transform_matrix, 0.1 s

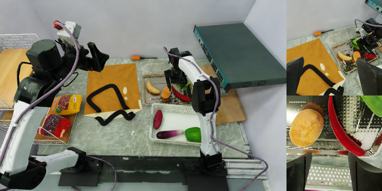R 435 -190 80, 17 -2 -98, 15 -99 5, 61. L 311 171 465, 90 -41 -13, -40 -91 12, 88. Camera -150 -24 888, 55 3 -84, 2 -100 -2
right matrix: 0.974 0.150 0.171 0.435 0.156 -0.987 -0.024 -0.190 0.165 0.050 -0.985 0.080; gripper: 0.061
left matrix: 0.168 -0.397 0.902 0.311 0.055 -0.910 -0.411 0.171 0.984 0.119 -0.131 0.465; gripper: 0.088

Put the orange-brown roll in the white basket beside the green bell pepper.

right matrix: 0.918 -0.306 0.251 0.453 -0.285 -0.951 -0.118 -0.163 0.275 0.037 -0.961 0.082; gripper: 0.067
left matrix: 0.167 -0.398 0.902 0.311 0.055 -0.910 -0.411 0.171 0.984 0.119 -0.130 0.465
